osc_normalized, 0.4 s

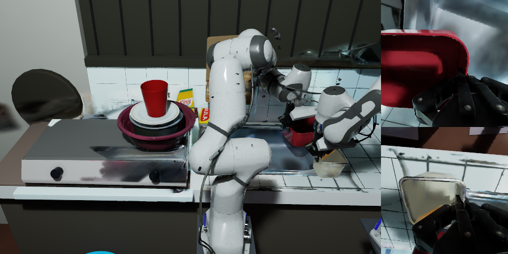R 293 -92 217, 16 -8 -98, -8 99 -9, 6. L 532 -26 208, 18 -3 -98, -27 96 -8, 3. Camera -837 401 1057, 85 3 -53, 3 -100 0

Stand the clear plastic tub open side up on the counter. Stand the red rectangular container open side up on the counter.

[-0.086, -0.004, -0.109, -0.003, 0.002, -0.048, 0.99, 0.070, -0.353, -0.007, -0.001, 0.004, -0.133, 1.00]
